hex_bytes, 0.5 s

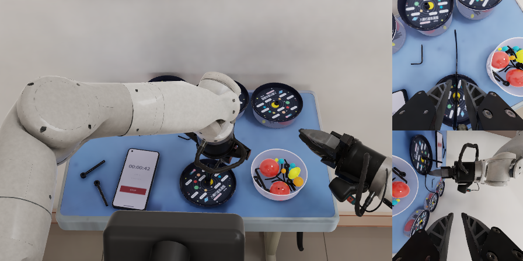R 219 807 627, -79 6 62, -20 -97 -16, 19. L 47 928 651, 11 97 22, 89 1 -46, 20. Camera 976, 0 79 62, 100 0 0

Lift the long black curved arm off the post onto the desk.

800800800800800800C327FC8008D0800800800C21
